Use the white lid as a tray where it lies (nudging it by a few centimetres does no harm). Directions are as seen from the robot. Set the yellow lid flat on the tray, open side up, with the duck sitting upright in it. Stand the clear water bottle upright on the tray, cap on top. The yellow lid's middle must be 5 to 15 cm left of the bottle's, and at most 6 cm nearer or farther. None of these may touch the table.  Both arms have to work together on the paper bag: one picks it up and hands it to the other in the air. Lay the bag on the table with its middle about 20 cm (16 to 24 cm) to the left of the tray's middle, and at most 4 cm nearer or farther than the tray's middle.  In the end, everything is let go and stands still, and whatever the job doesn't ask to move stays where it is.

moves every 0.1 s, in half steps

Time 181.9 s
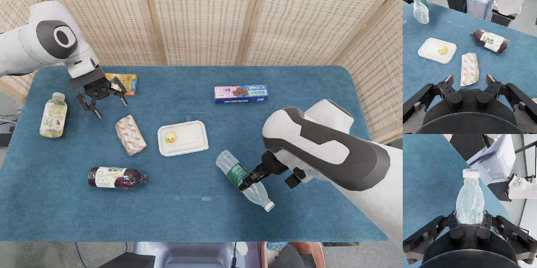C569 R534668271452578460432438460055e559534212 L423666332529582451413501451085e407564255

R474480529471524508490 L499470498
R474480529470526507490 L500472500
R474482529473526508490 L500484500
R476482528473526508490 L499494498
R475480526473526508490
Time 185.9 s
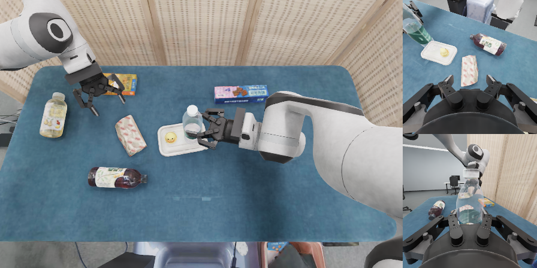C569 R490656319404513525525500597055e562552233 L423662332529582450413500450085e407563254

R499488504
R499488503
R498490501
R500492500
hold
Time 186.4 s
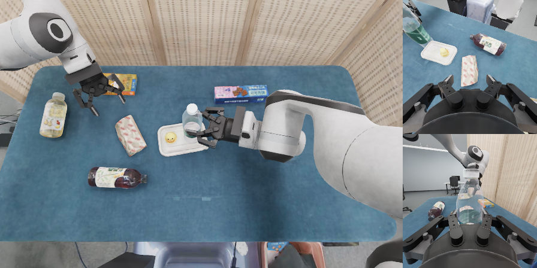C569 R490655319404513525525500597055e562551233 L423662332529582450413500450085e407563254

hold
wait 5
R500506500
R499512498
R500516500
R501516502
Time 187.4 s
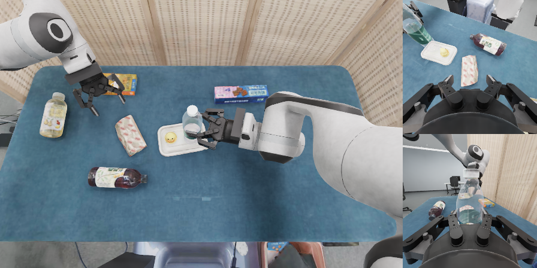C569 R490657319404512525525500597055e562552234 L423662332529582450413500450085e407563254

R501510504500500500530
R501506502501500497530
R501506502499500498530
R500508500499500498522
R499510498499500498513
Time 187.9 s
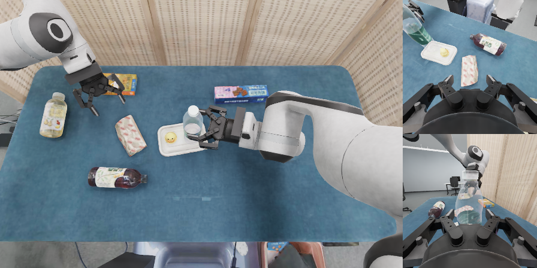C569 R490656319404512525525500597083e563552234 L423662332529582450413500450085e407563254

R500510500
R523506494
R545500490
R566492482
R569488479
